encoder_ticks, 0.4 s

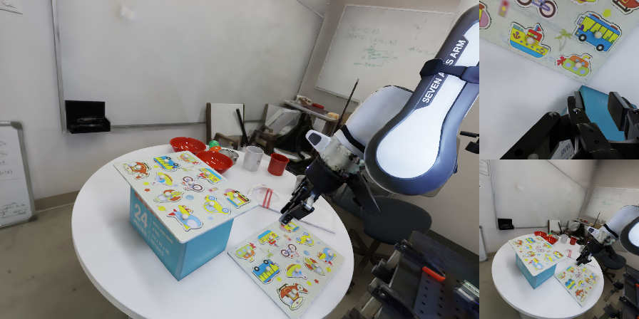R joints -22 24 24 -159 5 198 -34, 428 53 165, 28 15 -95, -47 88 0, 31. Camera 254 499 485, 56 -72 -42, -69 -68 24
1795,2321,2327,235,2107,4298,1662,31

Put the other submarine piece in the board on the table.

1795,2323,2327,238,2107,4298,1662,31
